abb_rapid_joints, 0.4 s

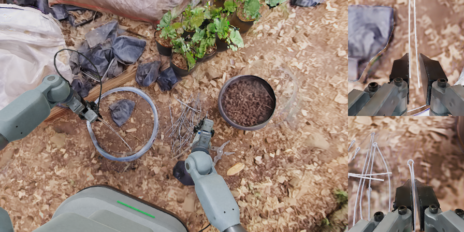R joints -47 60 -31 77 58 -7 34, 498 -139 40, 70 7 -71, 10 -100 0, 5. L joints 49 -40 11 -67 17 -24 64, 308 320 36, -16 -40 -90, -94 35 1, 11. Camera 320 -53 1190, 11 5 -99, 37 -93 0
T_ROB_R: MoveAbsJ [-47.3,60.0,-31.5,77.0,57.7,-6.9,34.3], vmax, fine, tool0;
T_ROB_R: g_MoveTo 5.3;
T_ROB_L: MoveAbsJ [49.1,-39.8,11.3,-67.0,16.8,-24.1,64.0], vmax, fine, tool0;
T_ROB_L: g_MoveTo 11.3;

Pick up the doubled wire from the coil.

T_ROB_R: MoveAbsJ [-49.1,56.8,-30.0,84.1,53.7,-4.2,35.9], vmax, fine, tool0;
T_ROB_R: g_MoveTo 0.0;
T_ROB_L: MoveAbsJ [52.1,-32.9,7.7,-77.5,9.6,-17.9,66.6], vmax, fine, tool0;
T_ROB_L: g_MoveTo 0.0;
